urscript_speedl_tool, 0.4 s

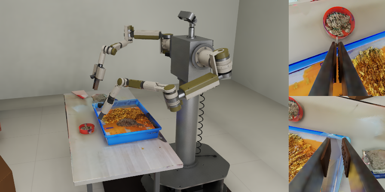R -368 667 2006, -25 96 -12, -47 -1 88, 18. L -293 776 1711, -49 86 13, 4 -12 99, 2. Camera 890, 0 34 94, 100 0 0

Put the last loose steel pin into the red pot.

speedl(in_tool([0.000, 0.000, 0.000, 0.00, 0.00, 0.00]), a=5) # right
rq_move(199) # right
speedl(in_tool([0.179, 0.028, 0.035, -0.02, 0.46, 0.51]), a=5) # left
rq_move(255) # left
